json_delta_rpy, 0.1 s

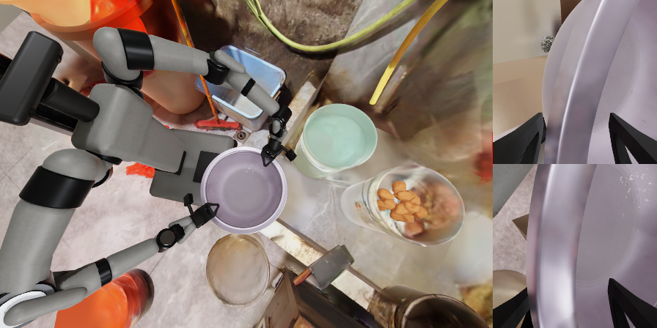R 231 -214 305, 32 45 -83, 64 54 54, 54. L 442 44 275, -18 -66 -73, -34 -66 67, 53. Camera 465 -149 1063, -16 21 -97, 98 17 -12

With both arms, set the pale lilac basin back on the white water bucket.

{"right": {"position": {"x": -0.1, "y": 0.7, "z": 0.3}, "rotation": {"roll": 0.2, "pitch": -0.2, "yaw": 0.1}, "grip": 0.69}, "left": {"position": {"x": 1.0, "y": 3.6, "z": 4.2}, "rotation": {"roll": -0.2, "pitch": -0.1, "yaw": 0.3}, "grip": 0.70}}
